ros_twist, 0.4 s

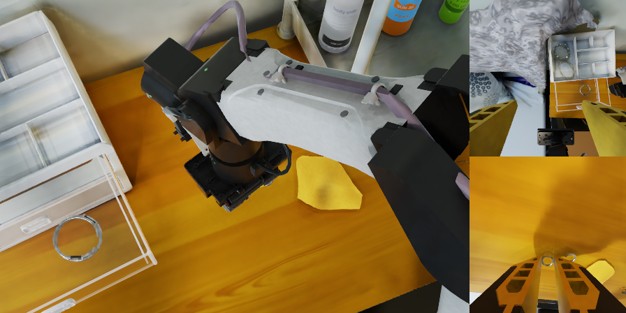R 274 -99 19, -8 -4 -100, 26 -97 1, 16. L 282 268 310, 47 -2 -88, -1 -100 2, 94. Camera 68 1 743, 32 -14 -94, -39 -92 0

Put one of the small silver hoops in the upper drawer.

right_twist: {linear: {x: 0.002, y: 0.002, z: 0.002}, angular: {x: 0.01, y: -0.02, z: 0.00}}
right_gripper: {position: 0.011}
left_twist: {linear: {x: 0.000, y: 0.000, z: 0.000}, angular: {x: 0.00, y: 0.00, z: 0.00}}
left_gripper: {position: 0.094}
